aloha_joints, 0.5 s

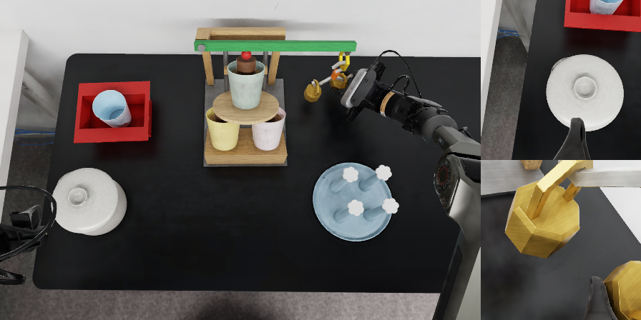R joints -11 151 -97 -83 -43 20, 577 -258 57, 65 55 -53, 76 -51 40, 40. L joints 6 51 -45 -2 55 0, 228 314 327, 55 4 -84, 8 -100 0, 57. Camera 149 -6 859, 28 -1 -96, -2 -100 0
[0.097, 0.888, -0.792, -0.031, 0.955, 0.008, 0.57, -0.189, 2.636, -1.686, -1.452, -0.746, 0.349, 0.40]

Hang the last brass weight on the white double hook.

[0.097, 0.888, -0.792, -0.031, 0.955, 0.008, 0.58, -0.191, 2.639, -1.685, -1.459, -0.746, 0.355, 0.52]
